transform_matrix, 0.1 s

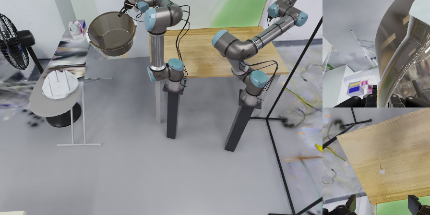R 377 -346 1148, 51 -1 -86, -2 100 -3, 87. L 328 827 1063, 0 65 -76, -99 9 7, 17. Camera -1302 52 2027, 62 17 -77, 25 -97 0
right matrix: -0.862 -0.019 0.507 0.377 -0.030 0.999 -0.013 -0.346 -0.506 -0.027 -0.862 1.148; gripper: 0.087
left matrix: -0.113 -0.994 0.003 0.328 -0.757 0.088 0.648 0.827 -0.644 0.071 -0.762 1.063; gripper: 0.017

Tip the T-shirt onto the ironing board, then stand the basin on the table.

left matrix: -0.309 -0.949 -0.060 0.323 -0.728 0.196 0.657 0.790 -0.612 0.246 -0.752 1.059; gripper: 0.000
